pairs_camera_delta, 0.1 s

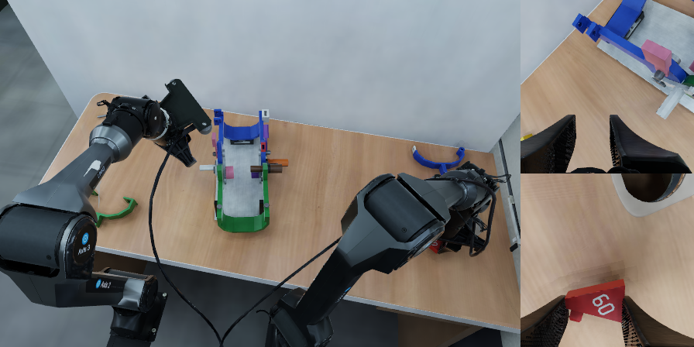R 361 144 841, 4 56 83, 84 44 -33, 44. L -174 -79 848, 10 6 99, 61 79 -11, 29. Camera 807, 1 -57 -82

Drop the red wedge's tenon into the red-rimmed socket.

R: position x=+6 y=-12 z=-6 rotation rx=+0.7 ry=+1.9 rz=-7.3 grip=-44 | L: position x=+19 y=+15 z=-28 rotation rx=-0.9 ry=+8.2 rz=-1.4 grip=+1
